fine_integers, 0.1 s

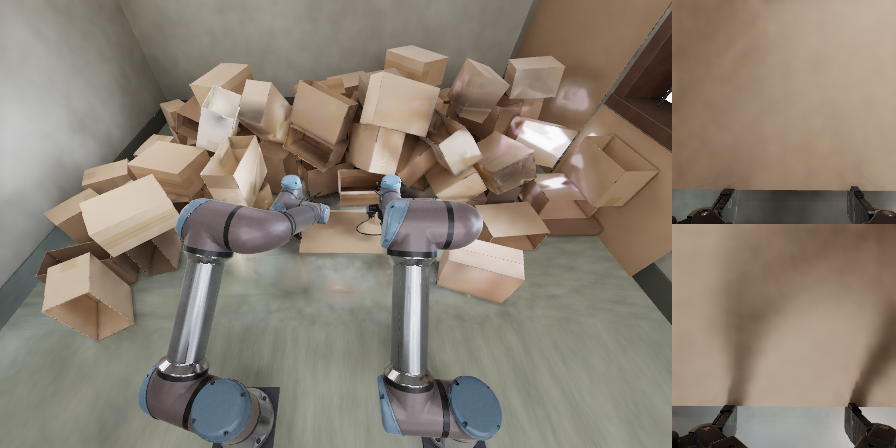R 734 -196 37, 0 0 -100, 100 -4 0, 87. L 750 200 35, 0 1 -100, -100 4 0, 88. Camera -100 6 1046, 66 2 -75, -1 -100 -3
73369,-19633,3673,22657,21739,-80,8721,75040,20043,3499,-21688,22612,65,8760

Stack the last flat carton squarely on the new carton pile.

75466,-18982,3662,22702,21635,33,8715,77329,19797,3594,-21603,22780,-1,8760
